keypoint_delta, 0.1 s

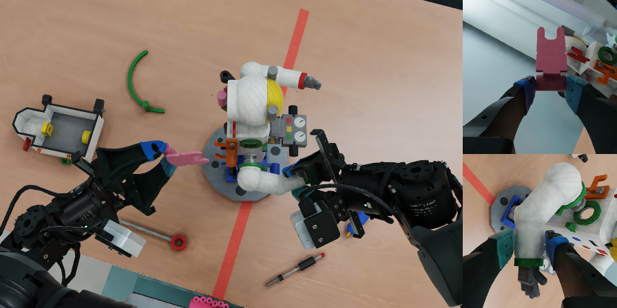R 89 680 184, -65 71 27, -41 -63 66, 26. L -86 615 202, 84 -28 47, 41 89 -21, 25. Camera 912, 0 95 31, 100 0 0

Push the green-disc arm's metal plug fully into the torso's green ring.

R500497507490485515511518480 L500500500490478505510522495
